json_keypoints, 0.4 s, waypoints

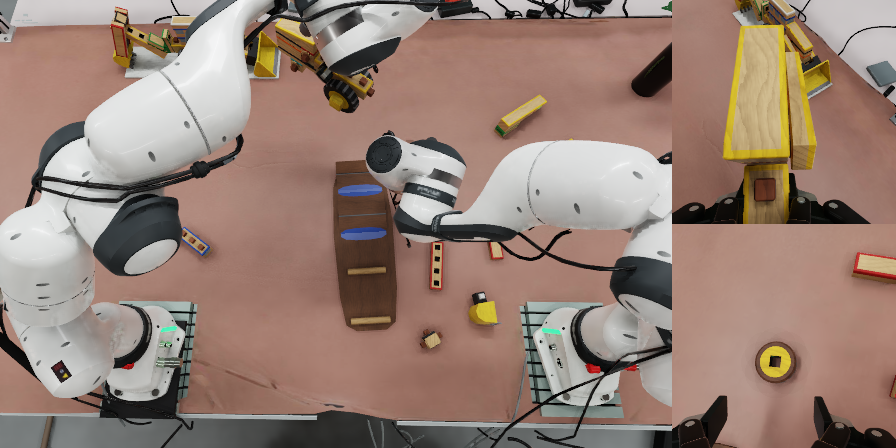R 365 -155 86, 20 -34 -92, -95 -29 -10, 74. L 537 69 351, 34 41 -84, 81 -58 5, 32. Camera -49 27 1057, 31 3 -95, 0 -100 -3
{"right": {"points": [341.5, -114.4, 196.4, 410.2, -141.4, 90.8, 320.8, -168.5, 81.3]}, "left": {"points": [495.4, 19.4, 452.0, 558.0, 53.8, 352.1, 515.4, 84.1, 349.6]}}

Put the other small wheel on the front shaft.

{"right": {"points": [371.1, -170.1, 197.4, 422.6, -169.5, 79.3, 332.2, -192.6, 76.7]}, "left": {"points": [499.3, 18.6, 452.1, 547.4, 62.5, 350.8, 531.1, 74.1, 350.0]}}
